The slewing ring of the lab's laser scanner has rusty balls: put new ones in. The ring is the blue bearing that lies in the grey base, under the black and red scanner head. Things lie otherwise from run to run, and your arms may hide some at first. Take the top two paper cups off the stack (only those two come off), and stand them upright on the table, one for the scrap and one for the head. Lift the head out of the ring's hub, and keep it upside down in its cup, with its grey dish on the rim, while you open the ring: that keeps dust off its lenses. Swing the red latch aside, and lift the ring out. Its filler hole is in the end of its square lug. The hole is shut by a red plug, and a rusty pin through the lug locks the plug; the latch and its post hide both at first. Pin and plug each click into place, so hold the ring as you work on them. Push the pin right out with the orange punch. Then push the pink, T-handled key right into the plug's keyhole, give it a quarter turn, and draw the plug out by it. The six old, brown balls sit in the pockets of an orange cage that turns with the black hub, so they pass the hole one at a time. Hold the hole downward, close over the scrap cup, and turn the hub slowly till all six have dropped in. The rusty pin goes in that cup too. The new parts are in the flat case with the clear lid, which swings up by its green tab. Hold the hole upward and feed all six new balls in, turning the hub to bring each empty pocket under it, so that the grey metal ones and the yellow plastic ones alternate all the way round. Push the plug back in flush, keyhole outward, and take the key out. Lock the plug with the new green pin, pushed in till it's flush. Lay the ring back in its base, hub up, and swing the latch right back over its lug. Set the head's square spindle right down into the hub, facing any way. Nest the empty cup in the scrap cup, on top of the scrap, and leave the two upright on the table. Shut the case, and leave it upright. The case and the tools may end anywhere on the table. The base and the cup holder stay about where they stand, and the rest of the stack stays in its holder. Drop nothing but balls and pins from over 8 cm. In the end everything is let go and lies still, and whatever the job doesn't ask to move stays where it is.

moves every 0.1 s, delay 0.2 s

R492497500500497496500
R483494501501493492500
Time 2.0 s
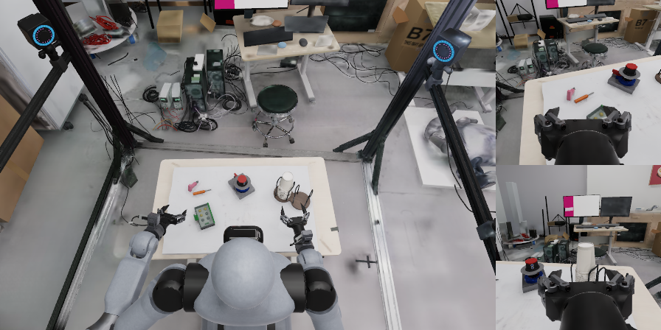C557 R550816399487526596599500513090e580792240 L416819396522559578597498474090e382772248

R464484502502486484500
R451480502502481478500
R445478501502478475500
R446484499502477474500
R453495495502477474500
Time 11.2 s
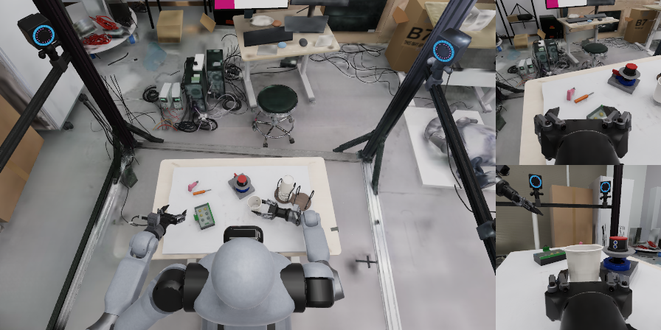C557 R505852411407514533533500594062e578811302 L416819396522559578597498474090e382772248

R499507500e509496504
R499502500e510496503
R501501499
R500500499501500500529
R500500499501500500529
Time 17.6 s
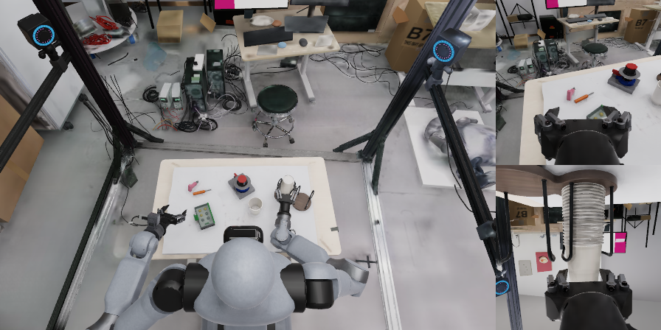C557 R550824436516492598401500516063e601798308 L416819396522559578597498474090e382772248

R500499501501500500488e501498504
R500499501501500500488
R500500501500500500494
R501500500500500500494
R500499500500500500494
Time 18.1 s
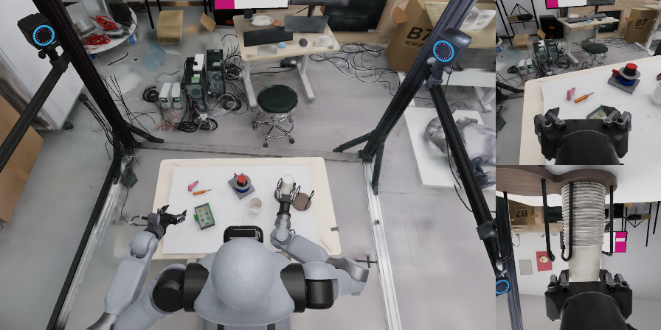C557 R550824436516491598401500516057e601797309 L416819396522559578597498474090e382772248

R500499500500500500504
hold
R500497500
R500494500
R500489500
R500484501
R500479501
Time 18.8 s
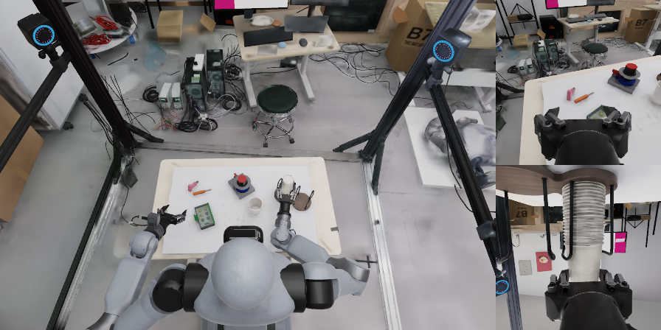C557 R550823436516492598401500516057e602796309 L416819396522559578597498474090e382772248

R500476501
R500472500
R500468501
R500465501
R500462500
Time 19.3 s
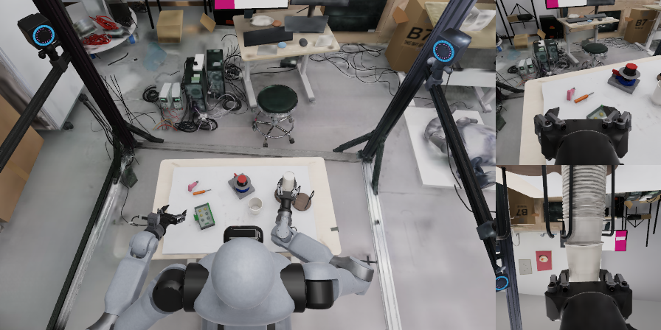C557 R551812436516492598401500516057e606794309 L416819396522559578597498474090e382772248

R497463498500500503500
R494465497498500505500
R487475491494500513500
R481483487491501520500
R472493481487500527500
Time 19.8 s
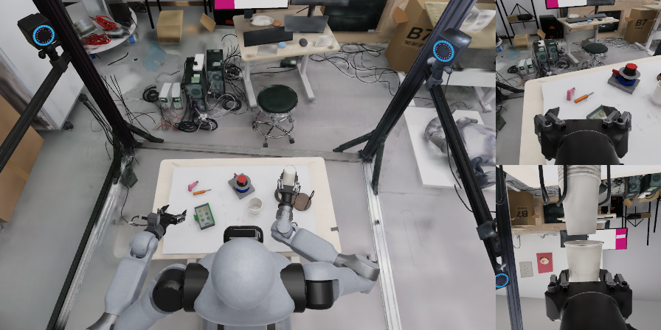C557 R549798435517499599402493517057e607792310 L416819396522559578597498474090e382772248

R469498479485500531500e476523490
R469501478485501531500e470527487
R470504477484501532500
R471507478484501531500
R472508479485501531500e468521488
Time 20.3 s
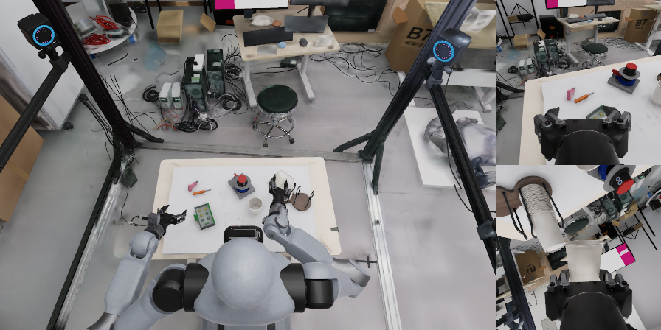C557 R534801424509537593417451527057e598800306 L416819396522559578597498474090e382772248

R471513479485502531500e467521483
R473517478484502531500
R473520479484502530500
R474523479484502530500
R473526479483502531500
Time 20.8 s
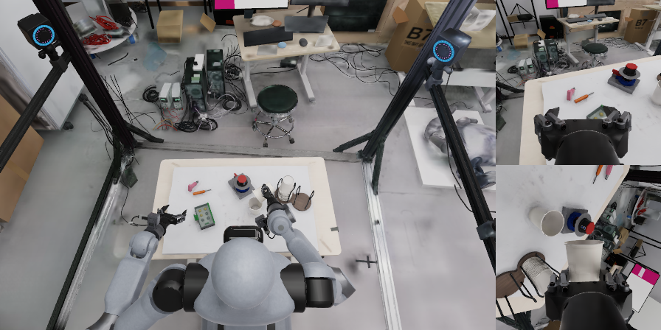C557 R519809412482562577452427548057e585808299 L416819396522559578597498474090e382772248

R476529480482502530500
R476529480483502530500e495501473
R476530480483502530500e499499471
R478533479482502529500
R476532479482502529500
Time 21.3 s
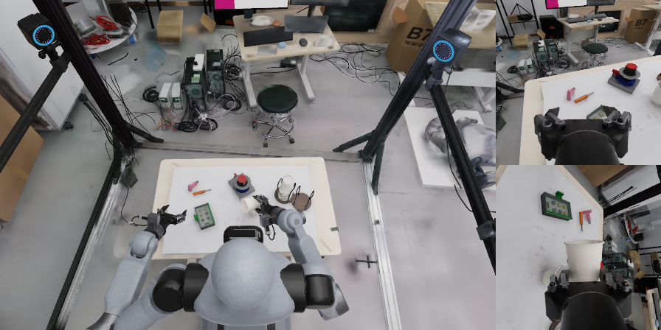C557 R503822400446563556494431572057e578811286 L416819396522559578597498474090e382772248

R475532479482502530500e487500474
R474533479482502530500e492498479
R476536478481501529500
R475534478481501529500
R478533482484502526500e493500493
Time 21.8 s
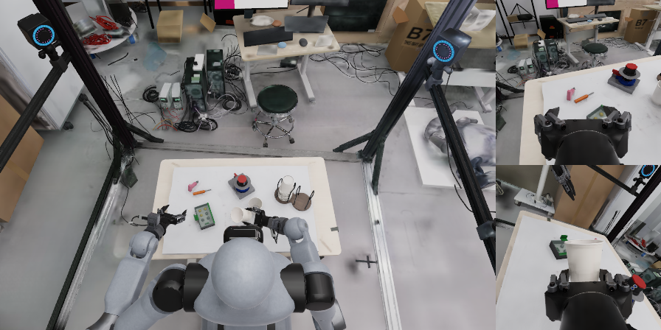C557 R488835388417541539524464590057e573811274 L416819396522559578597498474090e382772248

R480532483486501523500e502499498
R485532484488500516500
R487529489490500512500
R491522494495500508500e505501508
R496521497497500504500e514499510
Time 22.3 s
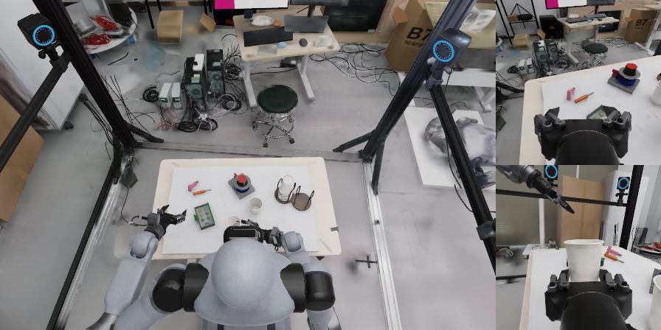C557 R479848380407517533533496594057e570812272 L416819396522559578597498474090e382772248

R500520498
R499517499
R499511500
R499507500e512498507
R499503500e513498506
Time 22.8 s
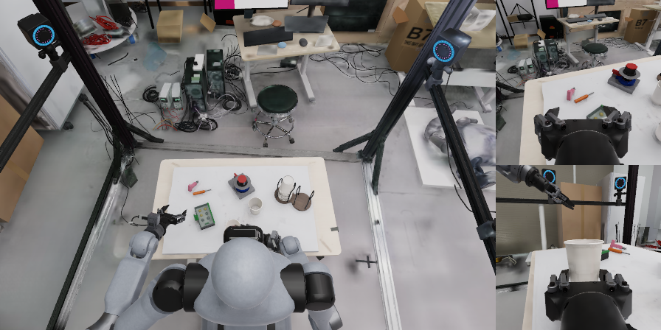C557 R478857379407514533533500594057e572812275 L416819396522559578597498474090e382772248

R500503499
R499500500500500500533
R500499501500500500533
R500499500500500500526
R500499500501500500508e505499502
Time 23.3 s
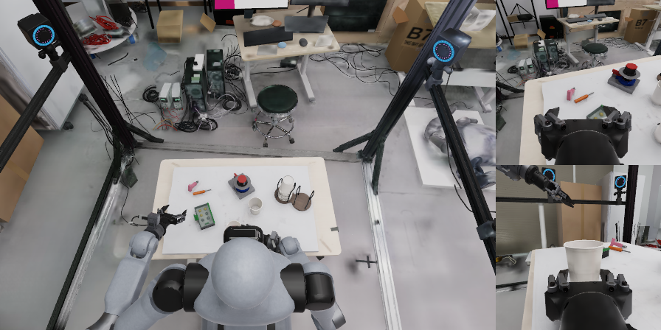C557 R478857379407515533533500594082e574812277 L416819396522559578597498474090e382772248

Re505499502
hold
hold
hold
hold
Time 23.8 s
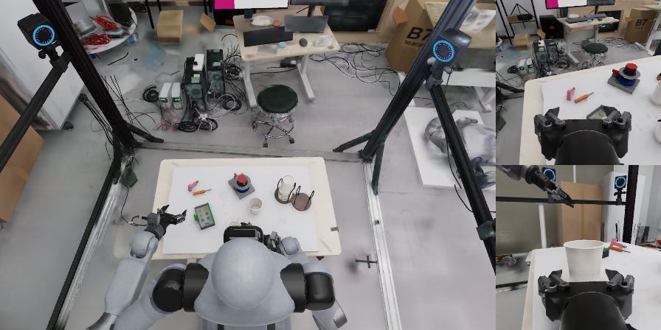C557 R478857379407514533533500594089e576811277 L416819396522559578597498474090e382772249

R505497499 L508502504499499499476
R510495497 L516503508499499498476
R520490492500500501500 L536506517498499496483e489509533
R526486488 L549509523496497494500e490518548
R529478487499502502500 L557511525495498494500
R526470486498503504500 L558511527496498494500
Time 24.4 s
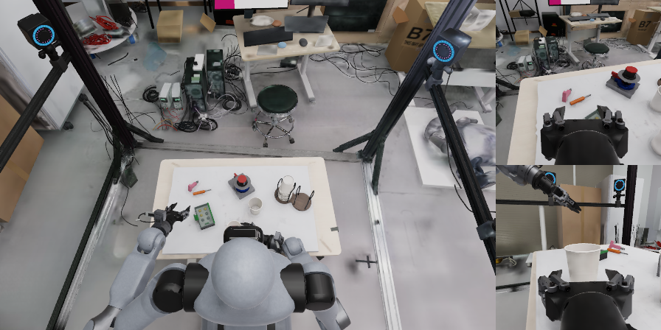C557 R485854377407513533533500594089e580809273 L427822402521560577597493479067e382778259

R523461485498504507500e519482471 L559510529496497493500e512531559
R521454485498506508500e517480469 L560511529495497493500e515527562
R519449485498507509500 L560512529495498494500
R518445484498507511500 L562512530496498493500
R515446489495507512494 L561512530496497494500
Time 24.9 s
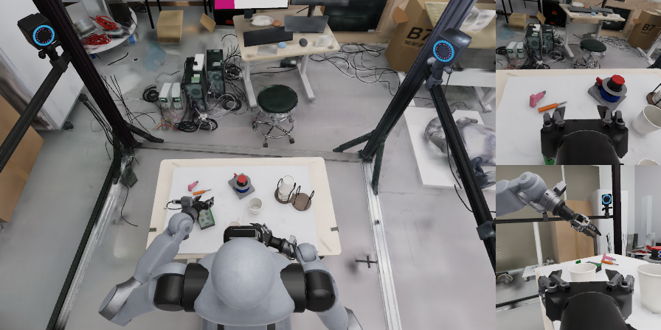C557 R497833371409503541541509591089e588801260 L454828416523564573597480486067e389793287

R512448493491507512494 L559513530495497496500e541520552
R504449502487505512488 L556512530497502506500e532505563
R499452509483504512488 L551510532500506516500
R495457516481503513488 L542506526502508519500
R492461520479502513488 L531504520502509518500e508474561
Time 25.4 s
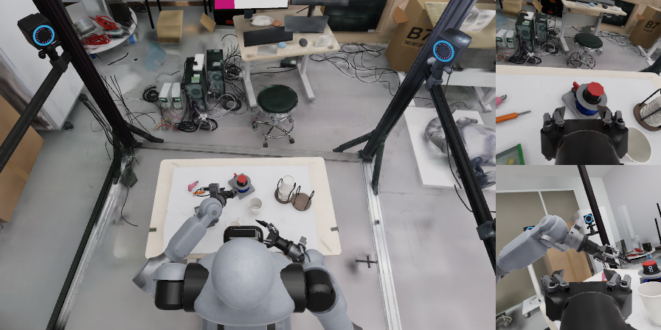C557 R502810370414494551547534582080e590794249 L479833431521568570597481489067e404802311

R495469527479501512488 L514503512501505511500e496476541
R499473530481501510488 L502501506501501504500
R507485535482500508488 L497502501
R512491537484499507488e515513542 L499502500e489486511
R519501542485499505488e525507548 Le487482515
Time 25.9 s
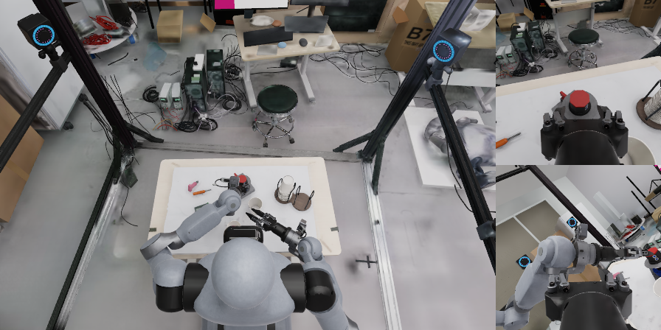C557 R500795384416500555537574557058e588799258 L489834438514571569598499481067e407794333

R519510541485497503488 L497499502
R520511541486497503488
R521511540487498503488e545481551 Le491486511
R516510529491499501488e536481537 Le489481514
R510509519494499500490 L497499502
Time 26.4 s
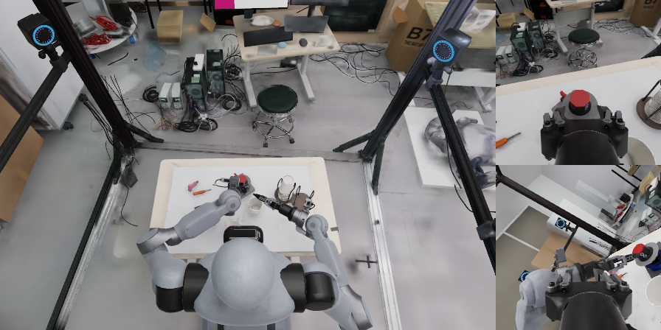C557 R508796405414506551528589536038e597801278 L490835437515571569598498481067e404790337

R503505508497499501494
R502502504e506496505 Le497495504
Re506495502 Le497495504
hold
hold
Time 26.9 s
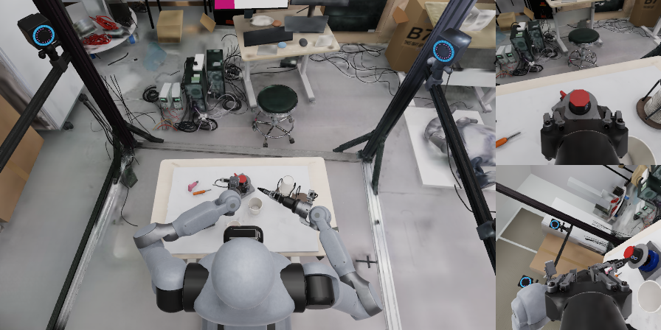C557 R511799410414509550528591532028e605797287 L489834438514571569598499481067e402786340

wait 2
L501510510500497500500
L504519521500493500500
L505521520500495501500
L503517516e509493514
L500511511e501489512
